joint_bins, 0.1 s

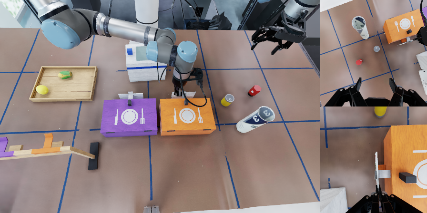R joints 25 -20 61 -88 106 -17, 438 145 88, 1 0 -100, 100 -2 1, 4. L joints -65 -84 -137 -73 -130 -14, 368 515 316, 0 0 -100, -36 -93 0, 87. Camera 850 -8 793, -43 7 -90, 7 100 5

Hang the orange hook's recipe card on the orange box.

128 128 127 128 128 128 1 128 128 128 128 128 128 255
